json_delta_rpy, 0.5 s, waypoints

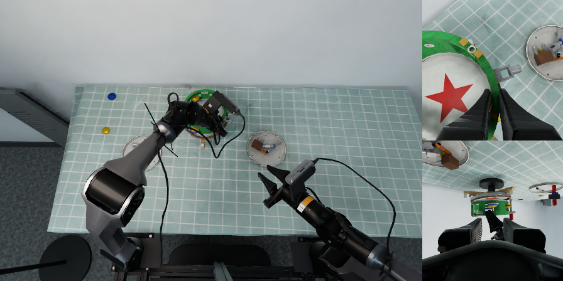R 221 -109 174, 70 59 -40, -65 76 0, 30. L 406 32 140, 33 -41 -85, -74 -68 4, 10. Camera 36 50 851, 39 1 -92, 2 -100 0

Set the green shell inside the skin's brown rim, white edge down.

{"right": {"rotation": {"roll": -0.1, "pitch": -0.1, "yaw": 0.0}, "grip": 0.31}, "left": {"position": {"x": -3.9, "y": 0.4, "z": -20.5}, "rotation": {"roll": 2.1, "pitch": 0.1, "yaw": 0.5}, "grip": 0.00}}
